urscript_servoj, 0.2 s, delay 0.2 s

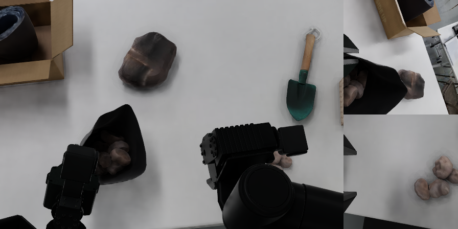R joints -52 -27 76 -107 -155 -66 -73, 418 -45 118, 8 15 -99, -99 -13 -10, 53. L joints 2 31 -15 -134 43 67 39, 435 198 153, 76 1 -65, -19 -95 -23, 9. Camera 217 37 1031, 31 -1 -95, -4 -100 0
servoj([-0.9042, -0.4673, 1.3293, -1.8665, -2.6967, -1.1511, -1.2751]) # right
rq_move(128) # right
servoj([0.0353, 0.5333, -0.2601, -2.3371, 0.7576, 1.1675, 0.6736]) # left
rq_move(234) # left

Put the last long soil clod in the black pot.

servoj([-0.9060, -0.5251, 1.3685, -1.8370, -2.7362, -1.1798, -1.2691]) # right
rq_move(126) # right
rq_move(255) # left
